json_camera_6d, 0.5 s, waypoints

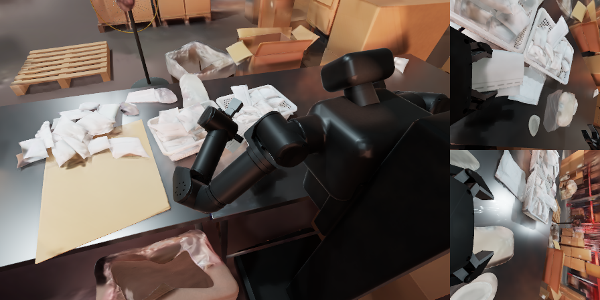R 650 -204 1165, -53 -4 85, 76 -46 46, 107. L 47 -61 1050, 41 24 88, 73 49 -47, 68. Camera 899, 0 -69 -72
{"right": {"position": [0.650, -0.204, 1.165], "rotation": [-0.376, -0.886, -0.273, 0.759, -0.463, 0.457], "gripper": 0.107}, "left": {"position": [0.047, -0.061, 1.050], "rotation": [0.548, -0.836, -0.028, 0.729, 0.494, -0.474], "gripper": 0.068}}

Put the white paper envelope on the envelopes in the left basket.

{"right": {"position": [0.650, -0.204, 1.165], "rotation": [-0.376, -0.886, -0.273, 0.759, -0.463, 0.457], "gripper": 0.107}, "left": {"position": [-0.107, -0.167, 1.118], "rotation": [0.286, -0.958, -0.017, 0.922, 0.280, -0.269], "gripper": 0.028}}
